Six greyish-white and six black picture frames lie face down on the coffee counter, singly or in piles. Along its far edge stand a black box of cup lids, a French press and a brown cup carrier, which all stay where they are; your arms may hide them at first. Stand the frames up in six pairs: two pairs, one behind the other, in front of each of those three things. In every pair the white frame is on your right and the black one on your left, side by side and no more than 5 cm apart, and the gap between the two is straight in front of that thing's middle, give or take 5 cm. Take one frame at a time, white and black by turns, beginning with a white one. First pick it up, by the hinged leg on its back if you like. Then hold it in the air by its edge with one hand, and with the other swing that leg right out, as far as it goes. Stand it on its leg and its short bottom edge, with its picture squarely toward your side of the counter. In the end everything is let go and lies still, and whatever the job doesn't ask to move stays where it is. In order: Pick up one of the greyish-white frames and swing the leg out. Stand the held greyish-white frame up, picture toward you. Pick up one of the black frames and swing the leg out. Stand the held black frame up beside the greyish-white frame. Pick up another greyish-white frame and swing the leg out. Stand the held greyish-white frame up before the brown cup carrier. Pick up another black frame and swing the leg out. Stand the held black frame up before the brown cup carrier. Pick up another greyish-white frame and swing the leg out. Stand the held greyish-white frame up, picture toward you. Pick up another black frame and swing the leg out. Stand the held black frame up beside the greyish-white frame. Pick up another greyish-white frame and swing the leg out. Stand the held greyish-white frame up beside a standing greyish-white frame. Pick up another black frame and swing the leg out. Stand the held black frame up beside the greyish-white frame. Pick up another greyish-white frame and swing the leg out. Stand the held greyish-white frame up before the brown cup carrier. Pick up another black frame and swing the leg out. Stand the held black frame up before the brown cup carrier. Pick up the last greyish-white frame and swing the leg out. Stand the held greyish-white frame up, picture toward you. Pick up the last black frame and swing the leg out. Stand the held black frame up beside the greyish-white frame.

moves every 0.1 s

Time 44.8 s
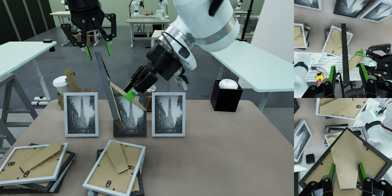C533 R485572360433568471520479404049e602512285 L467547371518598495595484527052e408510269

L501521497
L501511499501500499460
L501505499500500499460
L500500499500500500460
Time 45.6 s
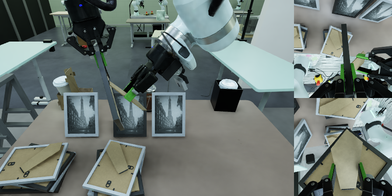C533 R485572360433569471520479404049e602512285 L468552370520598495595482527015e407510266

R503497501502499492490 L499500499500500500486
R506493503504498483490 L499500500500500501486
R507490504506497478490
R507487505507495473490
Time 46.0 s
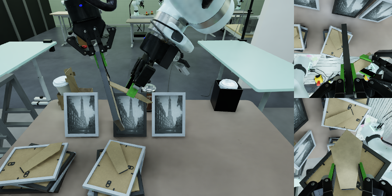C533 R487569361454585475518481404049e599513289 L468551370519598495595482527015e407510266

R505487505506495473490
R504489504505496477490
R503491503504497482490
R502494502502498490490
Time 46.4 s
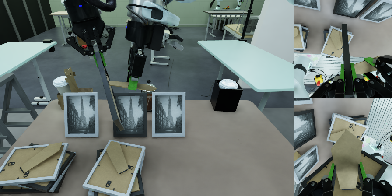C533 R489565362481596479518483403049e591518298 L467552370519598496595483527015e407510266

R501497501501499494490
R500500500500499499523
R500501499500500499523 L501501499
R501499499500500500523
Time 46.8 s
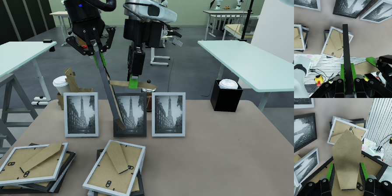C533 R489564362484597479518482403059e589519300 L467552370519598496595483527015e407510266

R503497500500500500516
R510488504500499500507 L500500500
R516482507500498501500 L498500501499499500490
R522475515501491505500 L487504505497495505490
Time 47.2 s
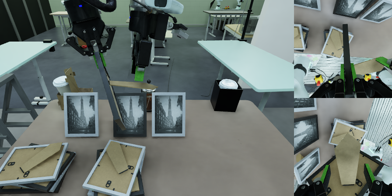C533 R494558365483597480521484404072e591519300 L466552370518598495594484529015e408510267

R524475521502484509500 L476508509496492510490
R529479529505475515480 L460512514494487517490
R531483532507469519480 L452514514493482520490
R539489532509467521483 L443514512494480524490
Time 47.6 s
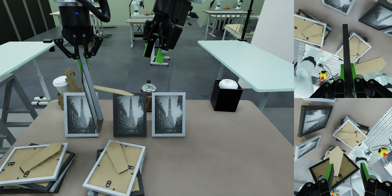C533 R506549377470593479558500418055e597517301 L449558375495599488586510550015e411510274

R544492529511467521493 L443513509496481525490
R551496525512469521500 L442512504497481527490
R555499522513470521500 L442513503498480526490
R559502519515471521500 L442516505501481527490
